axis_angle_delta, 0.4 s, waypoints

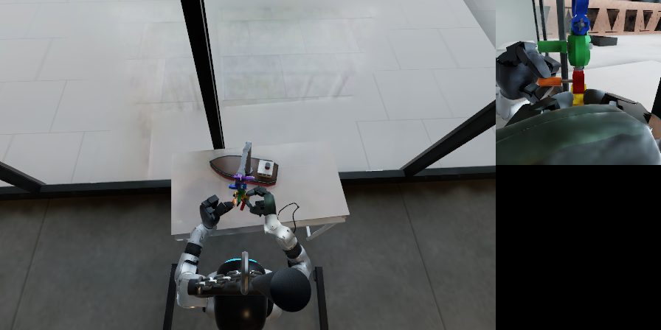R 306 -20 207, 35 94 -2, 94 -35 -2, 10, tips -28 78 129, -22 89 127, -57 44 58. L 280 35 215, 43 -90 4, -5 3 100, 10, tips 21 70 119, 21 82 123, 50 34 46. Camera 26 -8 1100, 42 -2 -91, -2 -100 1

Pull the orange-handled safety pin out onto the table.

right gripper: 0.0; thumb: 0.0 0.0 0.0; index: 0.0 0.0 0.0
left position: -1.1 0.5 0.1; rotation: -0.88 -0.44 0.16 0.4; gripper: 0.0; thumb: 0.0 0.0 0.0; index: 0.0 0.0 0.0
